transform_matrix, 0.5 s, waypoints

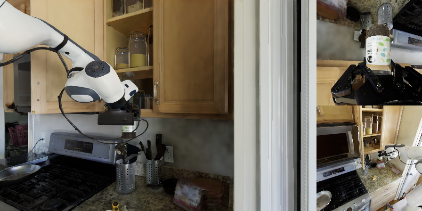R 666 -14 477, 81 27 -52, -32 95 -1, 66. Camera 42 -482 546, 89 45 -1, 45 -89 0
matrix: -0.487 -0.321 0.812 0.666 -0.170 0.947 0.273 -0.014 -0.857 -0.005 -0.515 0.477; gripper: 0.066

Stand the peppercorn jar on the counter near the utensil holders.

matrix: -0.469 -0.368 0.803 0.674 -0.185 0.930 0.318 -0.035 -0.863 0.000 -0.505 0.411; gripper: 0.025
